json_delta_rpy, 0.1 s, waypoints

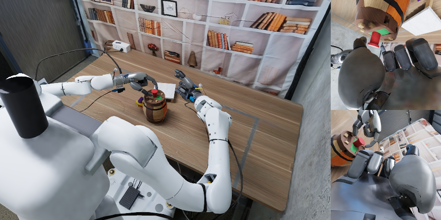R 523 -105 329, 10 95 30, -48 -22 85, 48, tips -66 -135 233, -63 -195 232, -28 -136 138, -7 -141 132, 7 -152 120. L 490 10 196, 0 -71 -71, 100 1 0, 48, tips -70 138 222, -70 198 222, -32 148 125, -15 158 120, 5 162 111. Camera -231 -439 965, 60 31 -73, 46 -89 0

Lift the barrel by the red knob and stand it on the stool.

{"right": {"position": {"x": 0.2, "y": -0.1, "z": -0.1}, "rotation": {"roll": 0.3, "pitch": 0.1, "yaw": -0.3}, "grip": 0.52, "thumb": {"thumb_x": 0.3, "thumb_y": -0.7, "thumb_z": -0.1}, "index": {"index_x": 0.5, "index_y": 1.3, "index_z": -0.1}, "middle": {"middle_x": 0.0, "middle_y": 0.0, "middle_z": 0.1}}, "left": {"position": {"x": 0.5, "y": -7.2, "z": -7.1}, "rotation": {"roll": 0.6, "pitch": -0.3, "yaw": 0.1}, "thumb": {"thumb_x": 0.1, "thumb_y": 0.2, "thumb_z": 0.0}, "index": {"index_x": 0.4, "index_y": -0.7, "index_z": -0.1}, "middle": {"middle_x": 0.0, "middle_y": -0.1, "middle_z": 0.2}, "little": {"little_x": 0.0, "little_y": 0.1, "little_z": -0.1}}}
